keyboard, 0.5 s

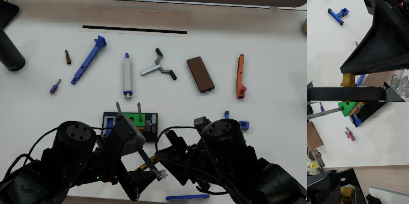R 18 573 137, -69 66 30, 48 73 -49, 16. L -12 567 129, 79 57 23, 50 -38 -77, 76. Camera 765, 0 91 42, 100 0 0

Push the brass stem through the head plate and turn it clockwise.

R> w1 x16 L> d5 s7 i28 q4 j19 x41
